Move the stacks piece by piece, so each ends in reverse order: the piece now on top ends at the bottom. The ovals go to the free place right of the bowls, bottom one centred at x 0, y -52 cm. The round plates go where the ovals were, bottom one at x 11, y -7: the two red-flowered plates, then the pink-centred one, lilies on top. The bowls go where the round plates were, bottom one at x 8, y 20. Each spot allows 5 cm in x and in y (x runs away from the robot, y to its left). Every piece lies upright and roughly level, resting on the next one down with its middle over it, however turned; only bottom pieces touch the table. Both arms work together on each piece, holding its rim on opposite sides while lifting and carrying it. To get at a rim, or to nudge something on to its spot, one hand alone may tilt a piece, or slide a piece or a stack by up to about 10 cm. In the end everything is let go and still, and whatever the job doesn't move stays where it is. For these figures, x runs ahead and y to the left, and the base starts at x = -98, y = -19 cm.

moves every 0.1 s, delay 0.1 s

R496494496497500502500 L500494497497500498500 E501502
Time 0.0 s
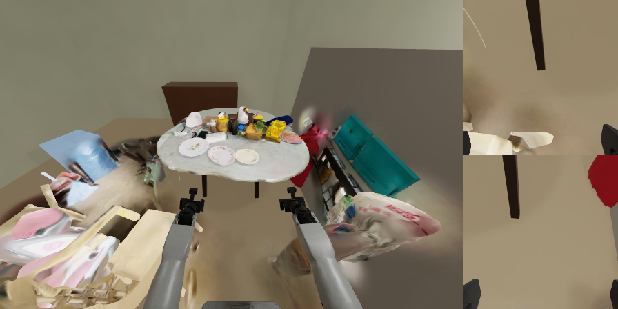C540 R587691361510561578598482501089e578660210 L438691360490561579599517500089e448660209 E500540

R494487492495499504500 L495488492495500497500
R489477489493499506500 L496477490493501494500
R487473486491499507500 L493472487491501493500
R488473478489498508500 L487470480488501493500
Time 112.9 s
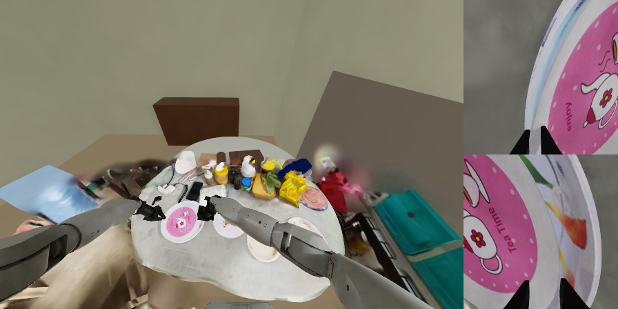C540 R447709343447585500585553500023e559634279 L392710345555584500584445499007e375596262 E500540

R496502500
R495501500
R495502500
R496502499
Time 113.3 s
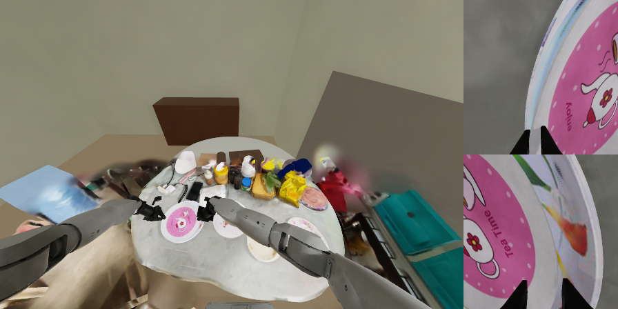C540 R446710343447585500585553500024e558634279 L392710345555584500584445499007e375596262 E500540

R496502499
R496502500
R496503500
R496502499
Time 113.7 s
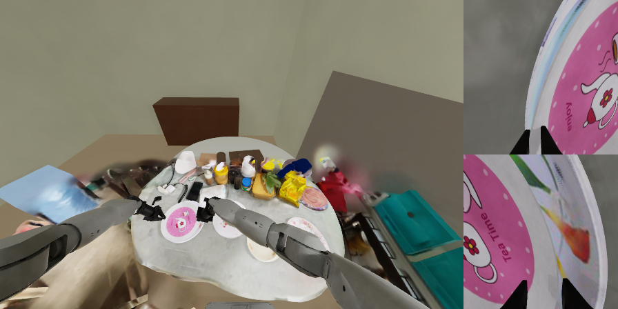C540 R445712343447585500585553500024e556634279 L392710345555584500584445499007e375596262 E500540

R496502499
R495502500
R494503500
R494501499
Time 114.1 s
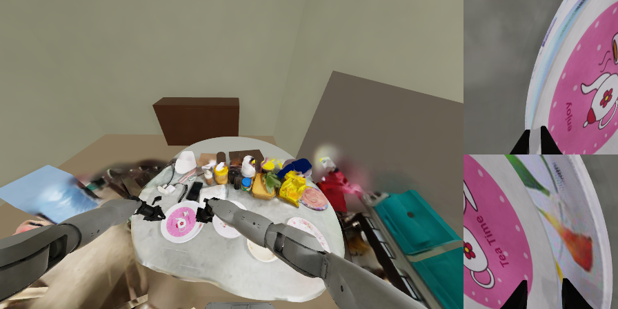C540 R444714343447585500585553500024e554633279 L392710345555584500584445499007e375596262 E500540

R494498500
R496497500500500500476
R498497501500500500476
R497496501500500501489 L501498500
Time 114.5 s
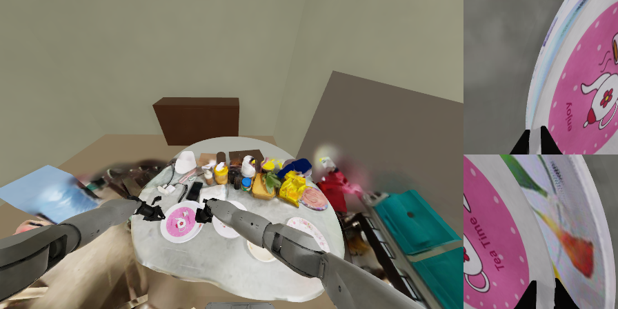C540 R444715343447585500585553501011e553633279 L391710345554584500584446499007e375596262 E500540

R498497501500501500490 L502498500
R498496501500501500490 L502498500
R497490501 L502494501
R499486501 L502491501
R499480502 L502486501
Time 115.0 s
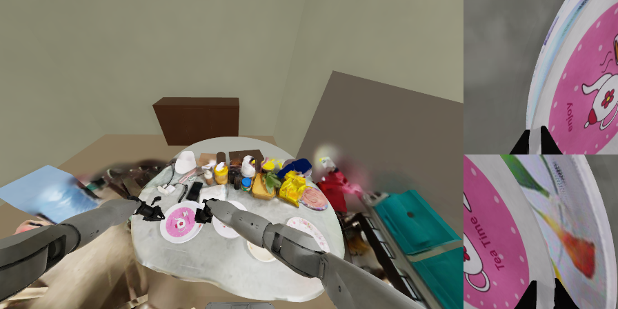C540 R443714341448586500586552500011e553633279 L391710344554584500584446499008e374595261 E500540

R499475503 L503483503
R498481505 L503486505
R498488505 L504491505
R500494506 L505495504
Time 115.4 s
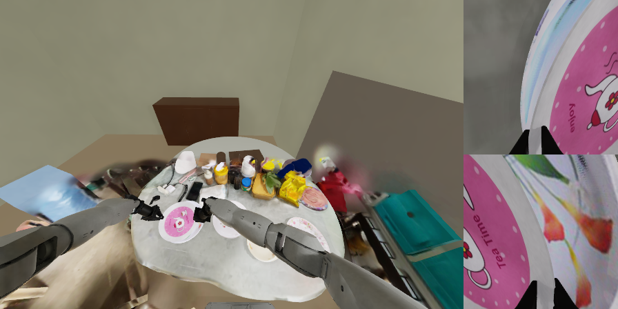C540 R443710341448586500586552501010e555633279 L390707344553585500585447499008e372593260 E500540

R501494506 L505495504
R500494505 L505495504
R500494505 L505495504
R500494505 L504495503
R500495504 L503496502
R499496502 L503497501
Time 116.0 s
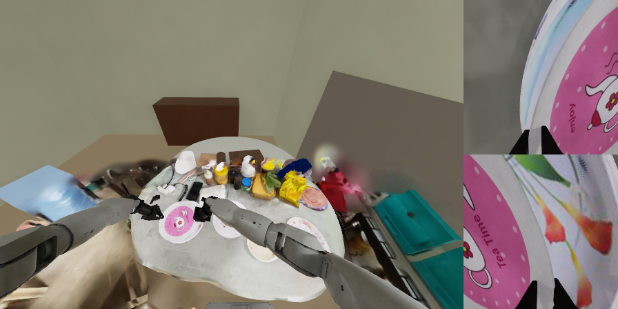C540 R443709342448585500585552500010e555633279 L390707345553585500585447499008e372593260 E500540

R499497501 L503497500
R500498501 L502498500
L501498500
L502498500
L501498500
hold
L501498500
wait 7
R500498500500500502491 L500498500500500498493
R500498500500500503491 L500497500500500497493
R500496500500499507491 L501496499500500493493
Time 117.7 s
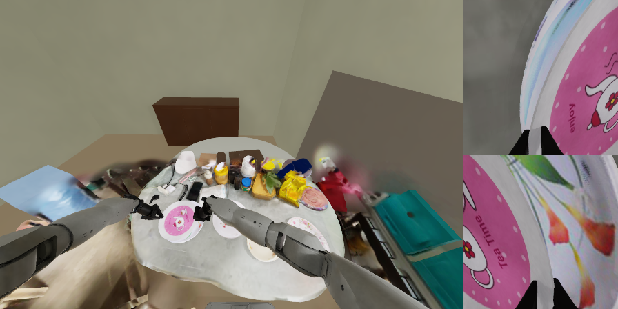C540 R442707342445584500584555500010e556633279 L389706345555584501584445500008e372593261 E500540

R501497499500499510491 L503496499500500490493
R502497499499500512491 L504496500500501488493
R503498498499500511492 L505496500500501488493
R502497497500499511493 L505497500500501488494e513515506
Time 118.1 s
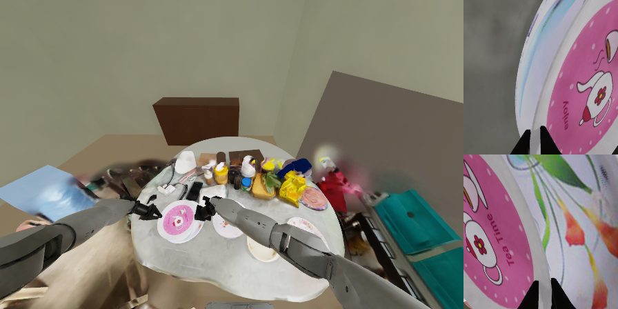C540 R442706343433574500574567500008e560635278 L389704345567574501574433500006e375596262 E500540

R502496498500499511493 L505496500500501488495e514517506
R510496498499499511494 L511501497500501488495
R517498497499499511494 L519500498500501489496
R528499498499500508495 L532499501500501492496
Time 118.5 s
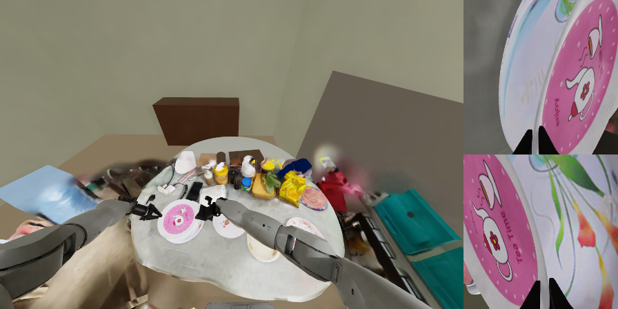C540 R444703343422562500562578501005e566636277 L391702345578563501563422501004e378600264 E500540

R538502500499500504496 L541499503501501494496
R540501500 L543499502501501497497
R539500501 L541498501
R539501500499500499496 L540498501
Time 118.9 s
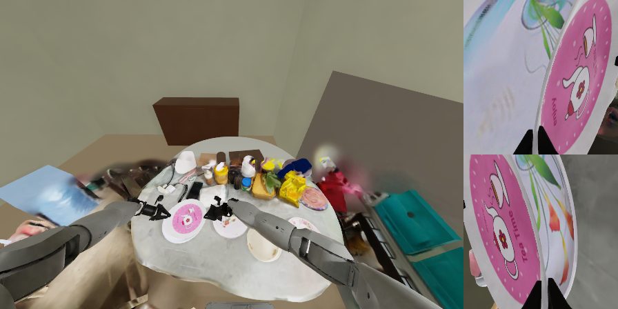C540 R459704345420559501559580501004e578636275 L407703346580560501560420500004e379602263 E500540

R538502499 L539497501
R539503498 L539498501
R539503498e531491500 L541499501
R539503499e531489501 L541498502
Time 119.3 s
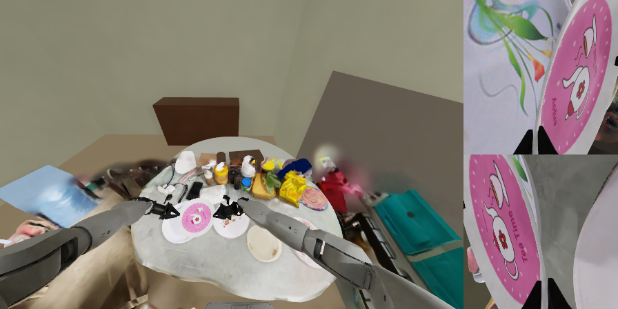C540 R472703345420559501559580500004e590635274 L420703347580560501560420500004e378602262 E500540

R539500501499499499496 L543498503500501499497
R540500501 L543498503
R539501500 L543499502e506499509
R540502499 L543499502e506498510
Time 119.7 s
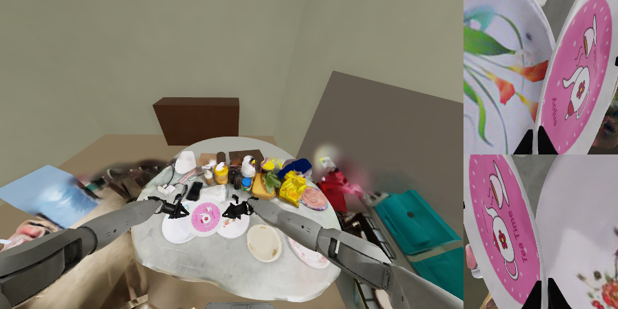C540 R487704347420560501560580500004e600632273 L435703348580560501560420501004e380603263 E500540

R540502499499499498496 L542497504501502500497
R539501501e527485500 L542497504
R539501500e526484501 L543497505
R540501501 L544498504
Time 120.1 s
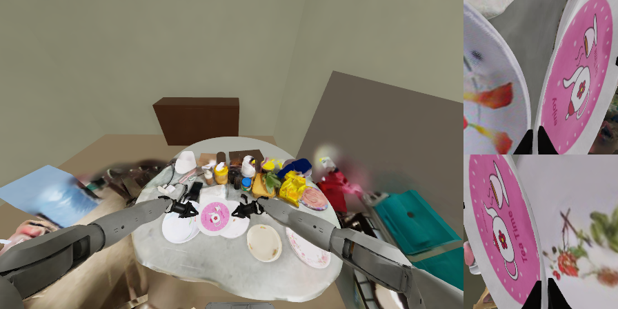C540 R501703348420560501560580500004e610628272 L449703349580561500561420501004e382604266 E500540

R540502499 L544498503
R538506497498499498496 L541500501501501500497e511500513
R533507496498499497496 L536502501e510499514
R525505497e515485503 L528501502
